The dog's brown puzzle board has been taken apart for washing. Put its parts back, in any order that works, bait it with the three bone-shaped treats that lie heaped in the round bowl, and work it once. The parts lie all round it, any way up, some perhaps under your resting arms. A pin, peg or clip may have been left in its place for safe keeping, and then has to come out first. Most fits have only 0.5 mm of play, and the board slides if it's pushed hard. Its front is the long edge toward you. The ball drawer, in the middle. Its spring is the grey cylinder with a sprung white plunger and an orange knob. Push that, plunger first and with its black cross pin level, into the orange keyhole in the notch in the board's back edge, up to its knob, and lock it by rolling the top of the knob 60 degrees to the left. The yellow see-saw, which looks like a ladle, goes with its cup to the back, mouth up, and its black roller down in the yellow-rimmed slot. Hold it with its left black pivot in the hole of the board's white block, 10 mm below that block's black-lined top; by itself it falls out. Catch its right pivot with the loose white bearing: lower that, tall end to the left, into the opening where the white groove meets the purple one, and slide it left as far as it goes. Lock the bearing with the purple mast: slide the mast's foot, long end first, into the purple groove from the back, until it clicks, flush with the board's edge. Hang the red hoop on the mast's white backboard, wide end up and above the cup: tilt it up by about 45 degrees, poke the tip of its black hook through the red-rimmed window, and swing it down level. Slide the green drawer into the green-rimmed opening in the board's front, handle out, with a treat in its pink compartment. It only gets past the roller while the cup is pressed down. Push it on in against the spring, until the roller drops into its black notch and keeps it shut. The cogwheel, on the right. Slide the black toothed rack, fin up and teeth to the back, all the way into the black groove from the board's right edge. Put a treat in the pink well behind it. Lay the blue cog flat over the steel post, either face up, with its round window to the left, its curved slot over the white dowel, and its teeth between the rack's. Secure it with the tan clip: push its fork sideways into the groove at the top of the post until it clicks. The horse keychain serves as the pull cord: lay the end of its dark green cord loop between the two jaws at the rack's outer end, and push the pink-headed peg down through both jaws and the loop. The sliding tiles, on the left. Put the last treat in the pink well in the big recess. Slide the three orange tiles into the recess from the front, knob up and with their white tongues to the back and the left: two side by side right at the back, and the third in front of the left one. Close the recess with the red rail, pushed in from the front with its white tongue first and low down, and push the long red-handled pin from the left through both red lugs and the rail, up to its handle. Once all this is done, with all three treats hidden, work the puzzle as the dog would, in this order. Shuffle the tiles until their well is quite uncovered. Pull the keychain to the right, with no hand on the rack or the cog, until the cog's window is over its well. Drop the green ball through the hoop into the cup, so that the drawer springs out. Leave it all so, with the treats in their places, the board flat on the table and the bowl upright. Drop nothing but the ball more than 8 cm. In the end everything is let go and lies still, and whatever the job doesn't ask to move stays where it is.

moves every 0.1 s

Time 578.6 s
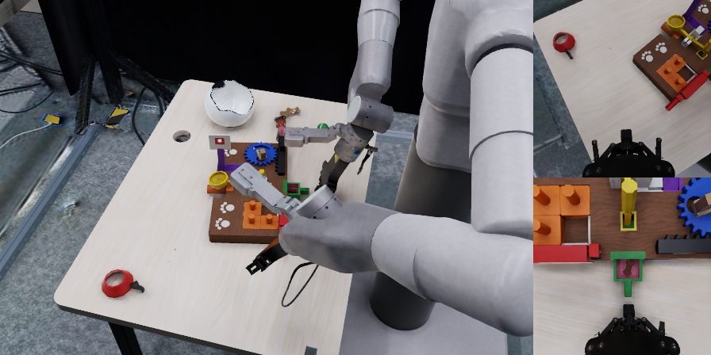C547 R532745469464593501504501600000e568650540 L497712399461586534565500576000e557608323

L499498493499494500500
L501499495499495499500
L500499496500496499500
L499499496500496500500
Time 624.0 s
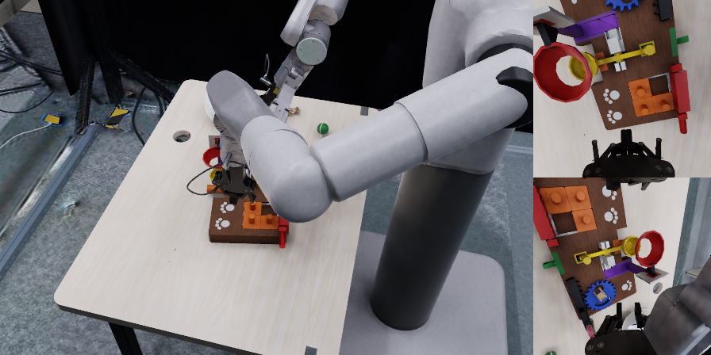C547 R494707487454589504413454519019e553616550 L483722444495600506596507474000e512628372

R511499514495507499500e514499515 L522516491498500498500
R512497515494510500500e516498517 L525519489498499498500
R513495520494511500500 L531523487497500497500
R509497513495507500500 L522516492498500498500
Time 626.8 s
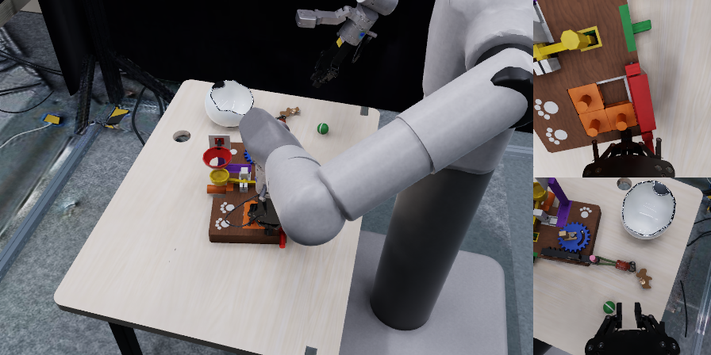C547 R533711536450587495486498599019e618605574 L502739436499600499597500475000e516637369

R505502507499503500500
R504501506499503500500
R504501506498503499500
R503501505498503500500
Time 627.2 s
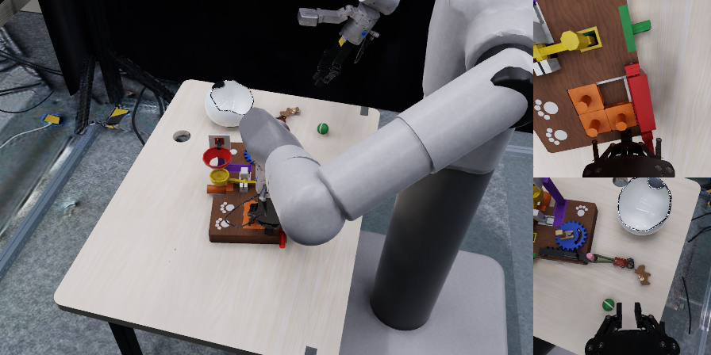C547 R534712538451587494489500599019e619604574 L502739436499600499597500475000e516637369

R501500504
R502500502 Le497495501
R501500502 Le497495501
L498499500
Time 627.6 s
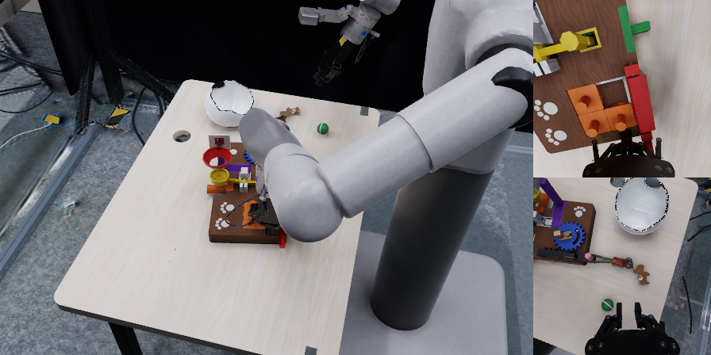C547 R534712538450587494490501599019e620604573 L502739436500600500597500475000e516636370

hold
hold
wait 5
L500500502
L500500505
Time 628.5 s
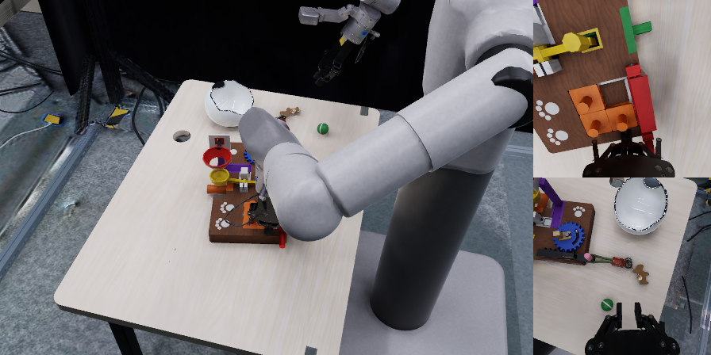C547 R535712538450587495490500600019e620604573 L502739437499600499597500475000e515636370

L501500507
L500500507
L500500508
L501500508
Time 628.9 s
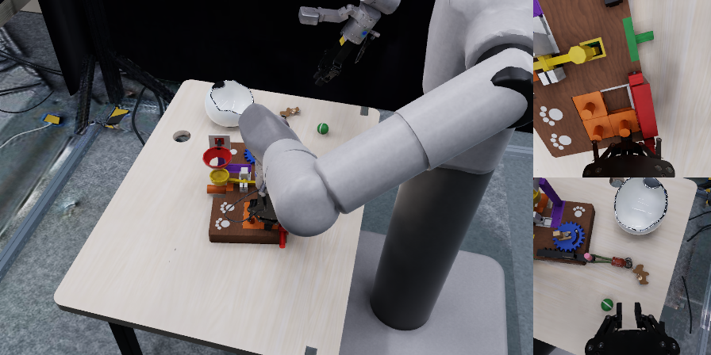C547 R535712538450587495490500600019e620604573 L502739440499600499597501475000e515636373

L501500511
L501501514
L501500515
L502500513e496498512
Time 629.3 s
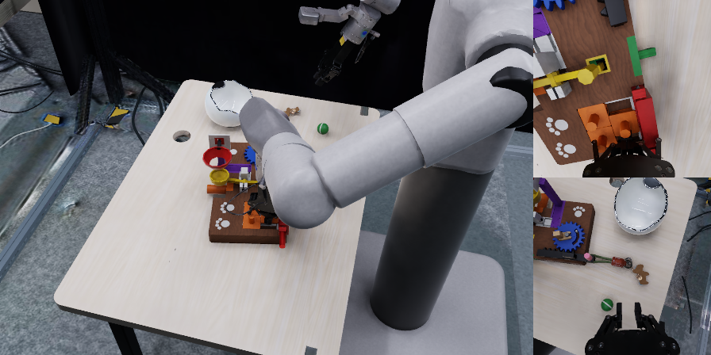C547 R535712538450587495490500600019e620604573 L502739444499600499597501475000e514637377

L502500510e496497510
L499500506
L499500505
L499500506
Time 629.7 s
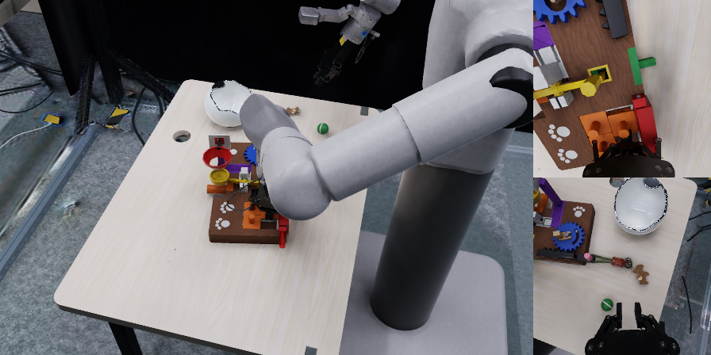C547 R535712538450587495490500600019e620604573 L503740447500600499597500475000e513637380

L500500507
L500500506
L500500506
L500500504
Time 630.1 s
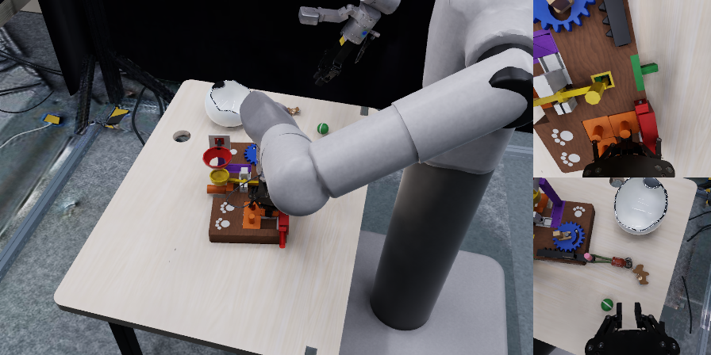C547 R535712538450587495490500600019e620604573 L502740449499600499597501475000e513637382

L501500502e498496502
hold
hold
hold
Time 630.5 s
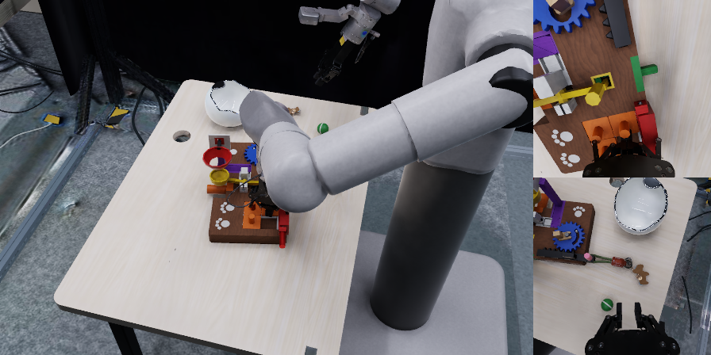C547 R535712538450587495490500600019e620604573 L502740450500600499597500475000e513636382

hold
L500497495
L500494490
L492485488500500497500
L485477490500500494500
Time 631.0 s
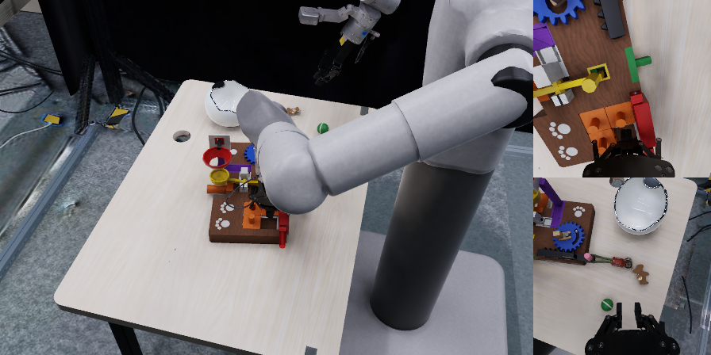C547 R535712538450587495490500600019e620604573 L502736446504600500597496474000e512633380

L470482494500499493500
L465492495500499492500
L468498495499499493500
L479499497499499496500
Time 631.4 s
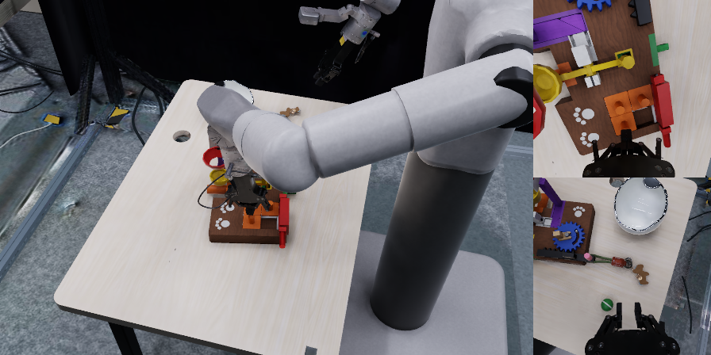C547 R535712538450587495490500600019e620604573 L491732445514599500596486475000e509627384

L487505498499500497500
L492510499
L493512498499499498500
L495510498
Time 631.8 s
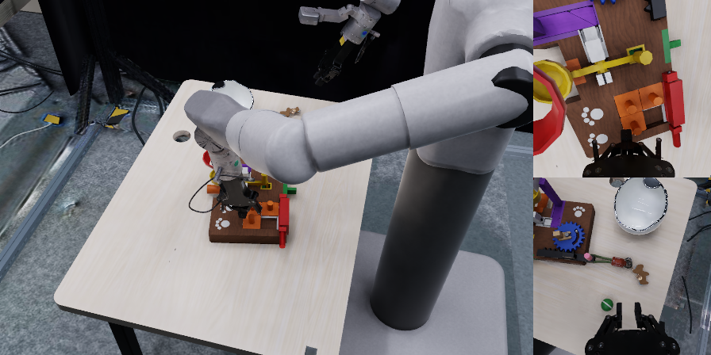C547 R535712538450587495490500600019e620604573 L488736445518598499595483475000e509628388

L496508498500500498500
L497507498
L496506498
L497506499499500499500
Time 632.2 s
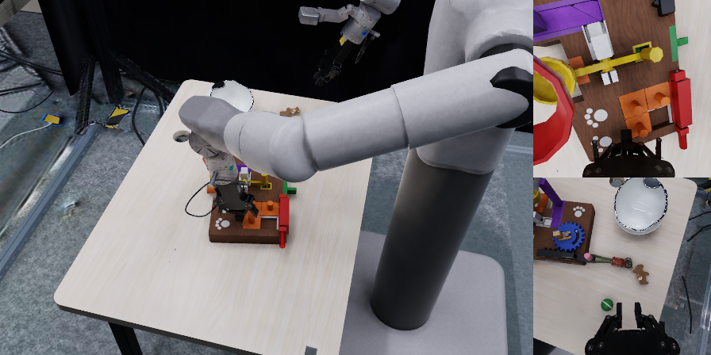C547 R535712538450587495490500600019e620604573 L486738445519598499595481475000e509630390

L497506499
L498505498500500499500
L499503498
hold
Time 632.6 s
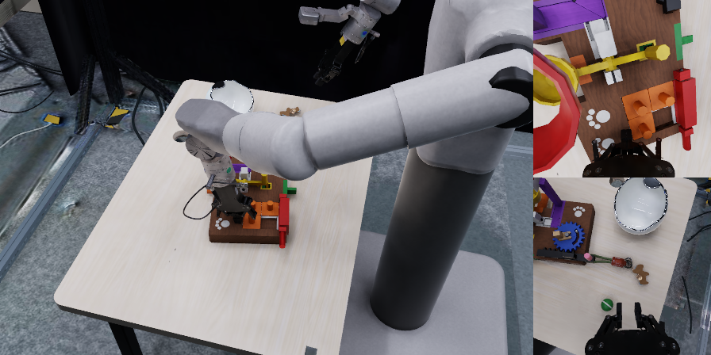C547 R535712538450587495490500600019e620604573 L485739444520598499595480475000e510631391

hold
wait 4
L503500500
L506500500
L507500500
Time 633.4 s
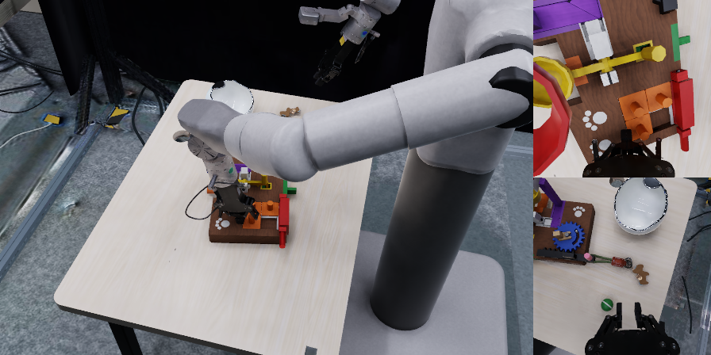C547 R535712538450587495490500600019e620604573 L487739444520598499595480475000e510631391

L506500500
L507500500
L508500499
L512500499
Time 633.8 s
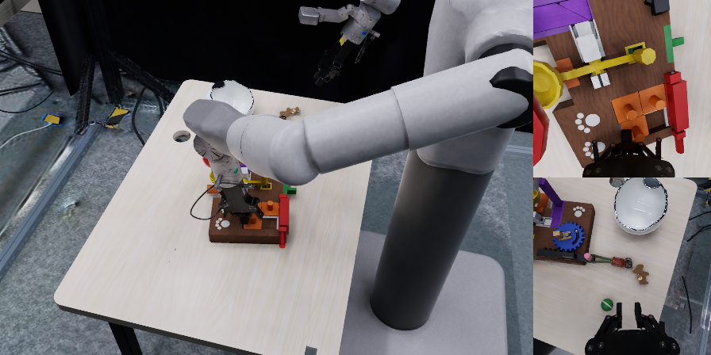C547 R535712538450587495490500600019e620604573 L489739444520598499595480475000e510631389

L514500500
L515500500
L513499500
L511499500
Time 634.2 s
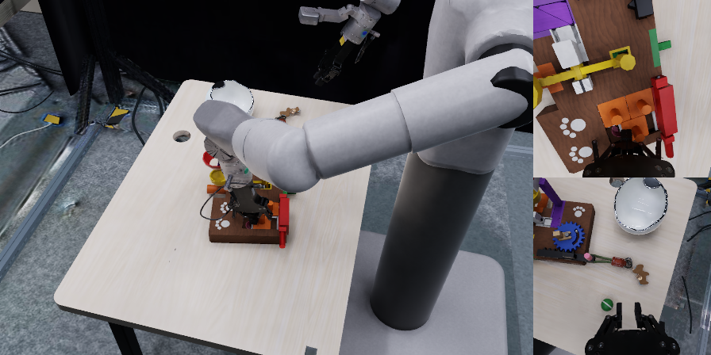C547 R535712538450587495490500600019e620604573 L495739444520598499595480475000e510631386

L507500500
L506500500
L506500499
L507500500
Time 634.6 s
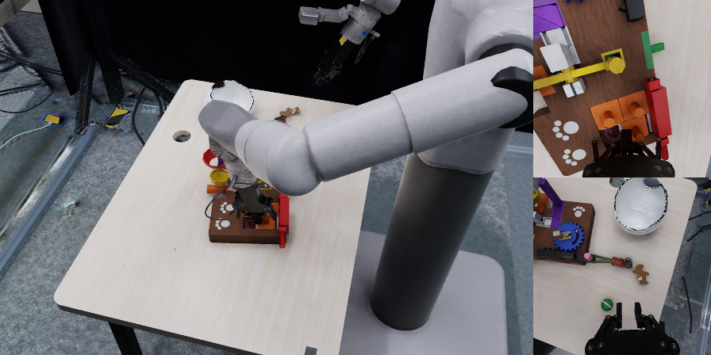C547 R535712538450587495490500600019e620604573 L497739444520598499595480475000e510631385

L507500500
L506500500
L504500500
hold
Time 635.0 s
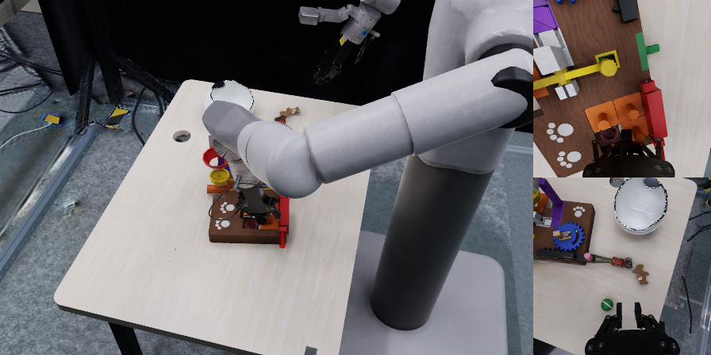C547 R535712538450587495490500600019e620604573 L499740444520598499595480475000e510631384

hold
hold
R495502498502493498500 L495494500
R491505497503486496500 L488489500
R484504497503482496505 L496479500506499501500
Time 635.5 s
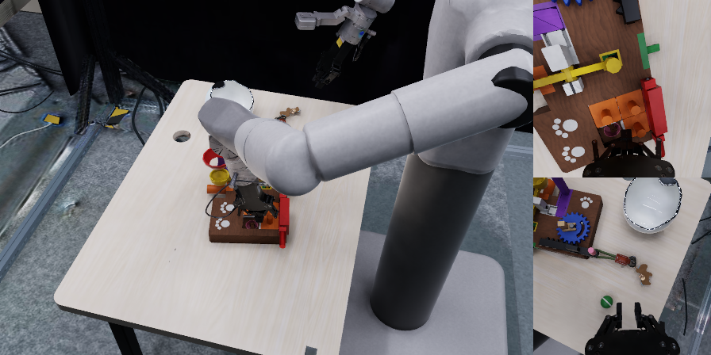C547 R534714538455589490477499597020e617605574 L497737444521598501595480475000e511630382

R484504498503482496505 L508473500511498502500
R483504498503483497506 L521480498516497501500
R483505497503483497500 L525490498518497502500
R484506496503483497505 L529499495519497501500
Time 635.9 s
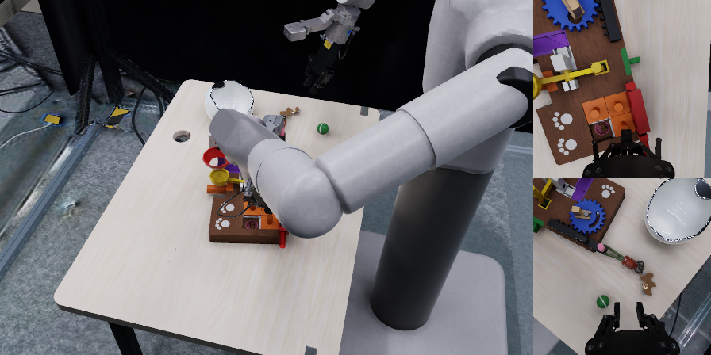C547 R530716537463592484456498590026e611608574 L503730444517596520596488475000e514629366

R484506496503483496500 L530501497519497501500
R485507496503483496505 L530503496518497501500
R484507497503483496500 L531504496518497501500
R485508497503482496500 L530506495518497501500
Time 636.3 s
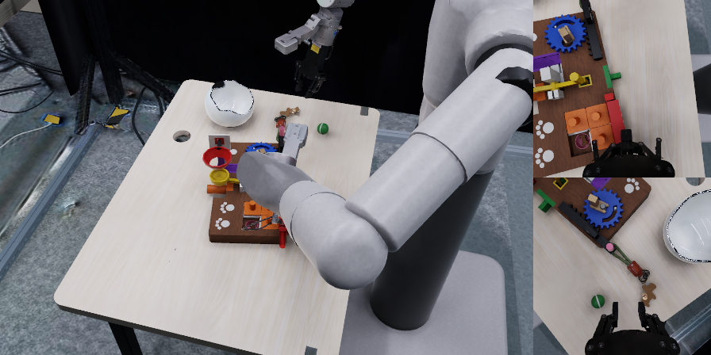C547 R525720536475595480433498574031e600611574 L515731444513586550597499476000e526632348

R484508497503482496500e474511495 L530508494517497501500
R484508496503483497500e474511494 L530509494517497501500e529508477
R486510494503483496500 L531510494517497501500e527510482
R488512494503482495505 L531512494517497501500
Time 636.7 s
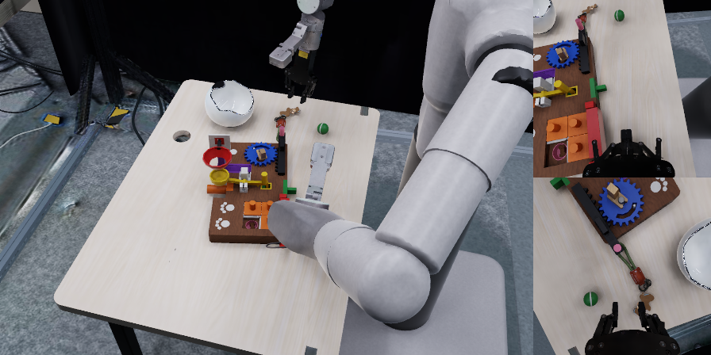C547 R521724535487597479417501555032e590614572 L526733444508570571598508481000e536634340

R484510496503483497505 L529514493517497501500
R488505497502490499500 L520512493509498499500
R489506497502489498500 L509508494
R488510497503485496500
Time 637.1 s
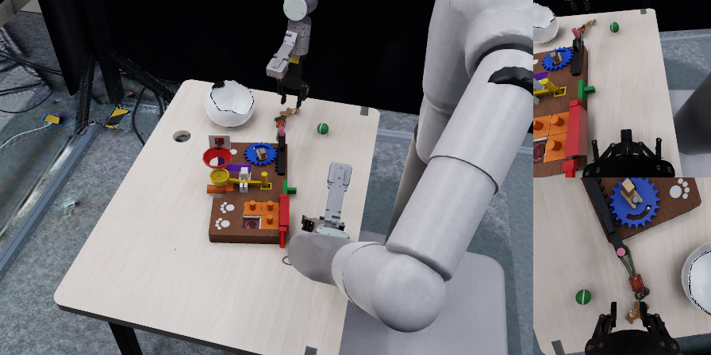C547 R518727534494598480409503541036e582615569 L532736442507561579598510484000e540637338

R486511496503484496500
R487508495502486497500
R489507497502489498500
R492504498501494499500
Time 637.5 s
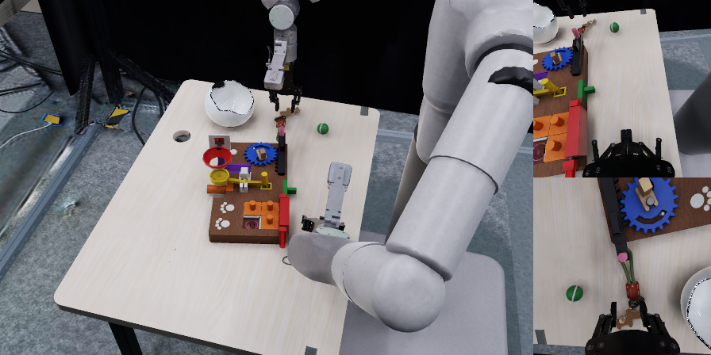C547 R514731533503598483403507522036e571617564 L532736442507561579598509484000e540637338

R494503498501495499500
R495503499501494499500
R494503498501494499500e493506494
R494503498501494499500e493506494
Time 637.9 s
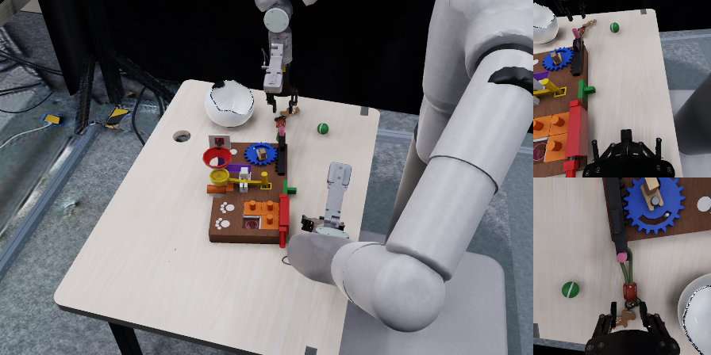C547 R512732534506599484401508515036e568618561 L532736442507561579598510484000e540637338

R495504496501495499500
R496504496501495499500
R497503497501496499500
R498502498
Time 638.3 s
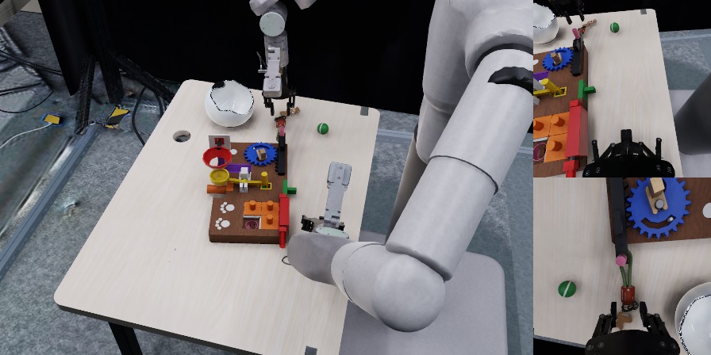C547 R511734533508599486401510510036e565620559 L532736442507561579598510484000e540637338

R499501498
hold
hold
R500509498
R501516497500500501500
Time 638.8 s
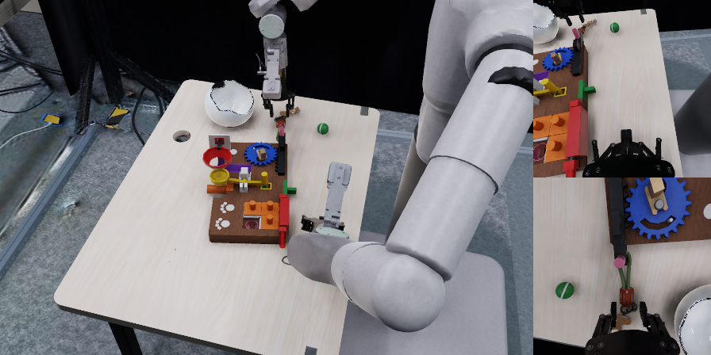C547 R510736532508599486401509510036e565621558 L532736442507561579598510484000e540637338

R502518497
R503515497
R501508498
R501507498
